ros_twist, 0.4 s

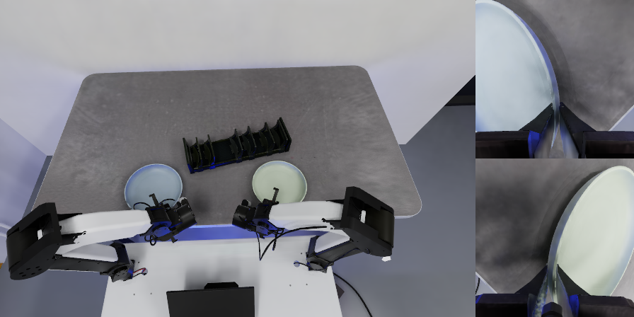R 175 -178 24, 56 -27 -78, 71 -33 62, 5. L 173 195 25, 56 26 -79, -72 -32 -62, 4. Camera -123 -50 870, 51 -2 -86, -5 -100 0

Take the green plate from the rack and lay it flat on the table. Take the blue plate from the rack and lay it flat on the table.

right_twist: {linear: {x: -0.005, y: -0.001, z: 0.000}, angular: {x: -0.01, y: 0.03, z: 0.01}}
right_gripper: {position: 0.024}
left_twist: {linear: {x: 0.002, y: 0.001, z: 0.005}, angular: {x: 0.00, y: 0.00, z: -0.01}}
left_gripper: {position: 0.023}
